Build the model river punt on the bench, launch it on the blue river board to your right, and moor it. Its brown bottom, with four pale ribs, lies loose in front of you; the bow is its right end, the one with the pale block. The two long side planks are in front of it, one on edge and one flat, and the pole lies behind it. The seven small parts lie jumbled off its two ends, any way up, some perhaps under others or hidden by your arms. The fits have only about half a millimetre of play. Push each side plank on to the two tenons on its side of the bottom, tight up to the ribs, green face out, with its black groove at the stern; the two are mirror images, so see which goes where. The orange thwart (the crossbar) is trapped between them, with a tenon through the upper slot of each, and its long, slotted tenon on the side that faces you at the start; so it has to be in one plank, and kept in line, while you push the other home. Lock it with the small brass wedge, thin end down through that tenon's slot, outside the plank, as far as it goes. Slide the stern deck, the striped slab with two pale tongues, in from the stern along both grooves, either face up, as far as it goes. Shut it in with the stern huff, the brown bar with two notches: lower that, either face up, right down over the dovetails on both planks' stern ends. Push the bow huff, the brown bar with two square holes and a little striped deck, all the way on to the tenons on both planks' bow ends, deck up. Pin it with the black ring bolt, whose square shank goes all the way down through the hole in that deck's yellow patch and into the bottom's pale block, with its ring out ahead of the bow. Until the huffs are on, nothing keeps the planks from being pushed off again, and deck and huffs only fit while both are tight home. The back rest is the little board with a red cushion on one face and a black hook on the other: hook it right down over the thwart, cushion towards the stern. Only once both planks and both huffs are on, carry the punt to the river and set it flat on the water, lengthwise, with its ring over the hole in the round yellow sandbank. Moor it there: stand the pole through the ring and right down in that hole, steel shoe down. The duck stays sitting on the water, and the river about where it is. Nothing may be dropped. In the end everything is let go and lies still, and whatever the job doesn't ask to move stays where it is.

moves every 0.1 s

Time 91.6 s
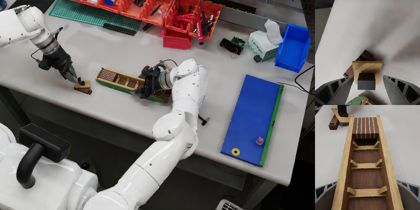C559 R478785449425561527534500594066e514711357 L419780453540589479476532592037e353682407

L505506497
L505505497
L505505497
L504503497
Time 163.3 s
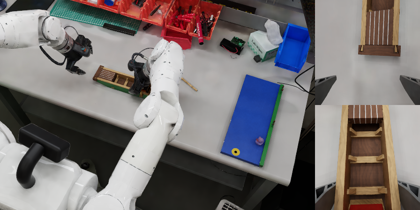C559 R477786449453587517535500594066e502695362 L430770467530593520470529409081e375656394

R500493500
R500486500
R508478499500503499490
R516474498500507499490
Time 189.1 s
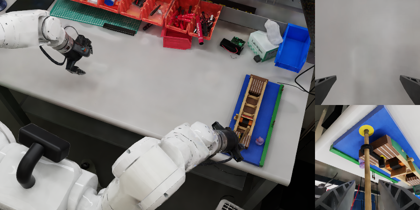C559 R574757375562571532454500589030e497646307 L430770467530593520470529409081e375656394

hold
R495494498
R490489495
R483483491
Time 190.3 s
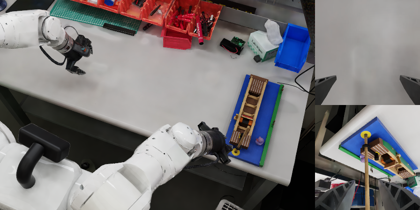C559 R560745369562571533453500588030e481641292 L430770467530593520470529409081e375656394

hold
hold
hold
hold
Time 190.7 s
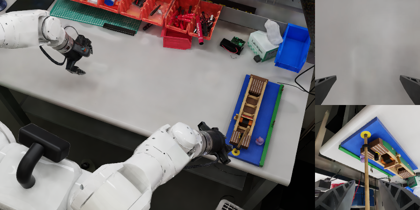C559 R560745369562571533453500588030e481641292 L430770467530593520470529409081e375656394

hold
hold
hold
hold
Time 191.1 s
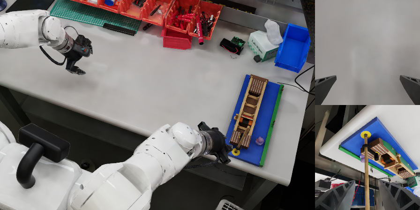C559 R560745369562571533453500588030e481641292 L430770467530593520470529409081e375656394

hold
hold
hold
hold
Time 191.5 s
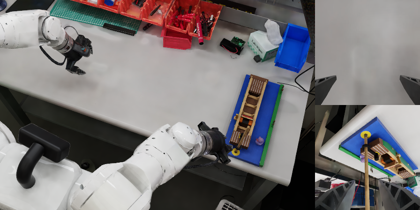C559 R560745369562571533453500588030e481641292 L430770467530593520470529409081e375656394

done
